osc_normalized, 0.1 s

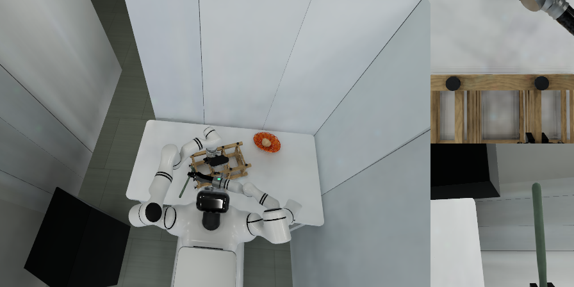R 272 131 231, 25 95 -21, 5 20 98, 12. L 381 26 151, 0 1 -100, -34 94 1, 9. Camera -153 -9 1412, 47 1 -88, 6 -100 2

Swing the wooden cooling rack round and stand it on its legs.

[0.000, 0.000, 0.000, 0.000, 0.000, 0.000, 1.00, 0.000, 0.001, -0.009, -0.001, -0.001, -0.123, 1.00]
